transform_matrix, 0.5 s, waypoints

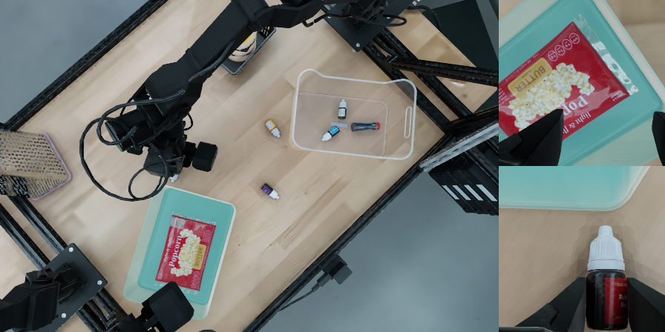R 27 111 22, -31 43 -85, 84 55 -3, 18. L -171 294 173, -7 -5 -100, 11 99 -6, 41. Camera -127 25 699, 6 -6 -100, -68 -73 1
right matrix: -0.453 0.837 -0.308 0.027 0.720 0.547 0.427 0.111 0.526 -0.028 -0.850 0.022; gripper: 0.018
left matrix: -0.991 0.112 -0.071 -0.171 0.115 0.992 -0.052 0.294 0.065 -0.060 -0.996 0.173; gripper: 0.041

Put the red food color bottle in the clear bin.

right matrix: -0.767 0.612 -0.193 -0.067 0.576 0.789 0.213 -0.027 0.283 0.052 -0.958 0.123; gripper: 0.000
left matrix: -0.991 0.112 -0.072 -0.171 0.116 0.992 -0.052 0.294 0.065 -0.059 -0.996 0.173; gripper: 0.042
